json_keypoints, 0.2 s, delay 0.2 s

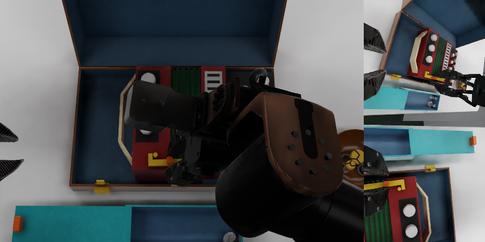R 387 29 95, 3 40 -92, 100 -7 1, 19. L 380 248 154, 24 -70 -68, -95 -32 0, 29. Camera 159 0 861, 36 2 -93, 3 -100 -1
{"right": {"points": [382.6, -18.4, 205.4, 367.3, 30.4, 95.1, 406.2, 27.6, 95.4]}, "left": {"points": [351.5, 331.7, 235.2, 356.4, 240.3, 153.8, 402.9, 255.9, 153.9]}}

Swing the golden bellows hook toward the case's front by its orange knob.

{"right": {"points": [367.7, -24.4, 204.5, 352.0, 24.3, 94.2, 391.2, 21.5, 94.4]}, "left": {"points": [351.5, 331.7, 235.2, 356.1, 240.2, 153.8, 403.2, 256.0, 153.9]}}
